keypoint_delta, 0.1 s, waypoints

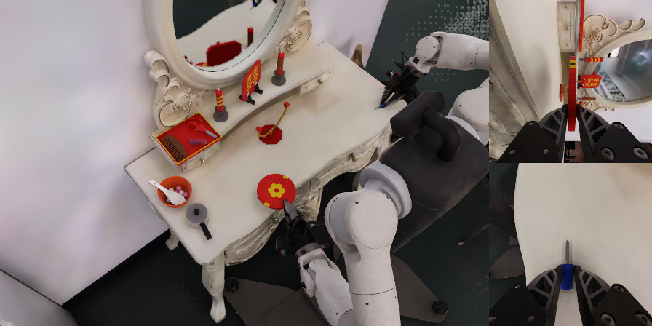R 529 1204 1004, -44 87 -22, -45 0 89, 15. L 127 1164 567, -35 0 94, 0 -100 0, 9. Camera 1357, 0 85 52, 100 0 0

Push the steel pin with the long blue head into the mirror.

R501483499494500513507501486 L499500500502508500502491500
